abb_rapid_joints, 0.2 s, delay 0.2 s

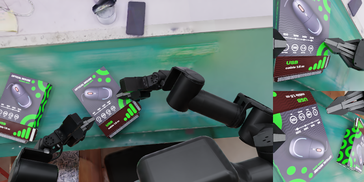R joints -16 -23 47 -116 9 48 51, 334 64 76, 6 71 -70, 100 -8 1, 0. L joints 37 51 8 -136 10 32 -46, 270 201 94, 26 -64 -72, -92 -39 1, 0. Camera 158 56 1080, 17 -5 -98, -29 -96 0
T_ROB_R: MoveAbsJ [-15.5,-23.4,46.6,-115.8,9.4,48.1,51.3], vmax, fine, tool0;
T_ROB_R: g_MoveTo 0.0;
T_ROB_L: MoveAbsJ [37.1,50.8,8.0,-135.6,10.3,32.3,-45.8], vmax, fine, tool0;
T_ROB_L: g_MoveTo 0.0;

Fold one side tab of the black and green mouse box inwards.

T_ROB_R: MoveAbsJ [-15.3,-23.4,46.7,-115.6,9.5,48.6,51.2], vmax, fine, tool0;
T_ROB_L: MoveAbsJ [33.2,51.4,6.9,-135.9,11.5,35.0,-46.4], vmax, fine, tool0;
